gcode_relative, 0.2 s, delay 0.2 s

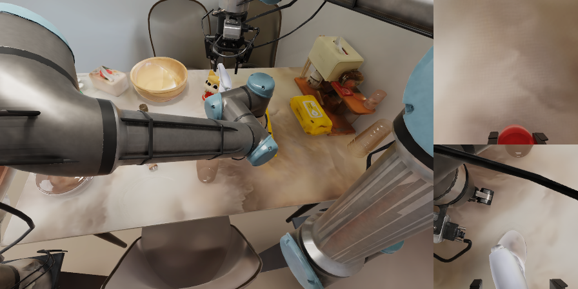R 500 -164 284, -1 0 -100, 24 97 0, 61. L 363 -230 25, 0 -1 -100, -50 -87 0, 33. Camera -50 -18 661, 56 -15 -81, -16 -98 8

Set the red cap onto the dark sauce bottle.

T1 G91 G1 X-2.6 Y3.1 Z8.3 A8.7 B3.5 C4.6 S61.6
T2 G91 G1 X1.0 Y2.4 Z33.7 A-2.5 B-1.2 C-0.7 S0.0
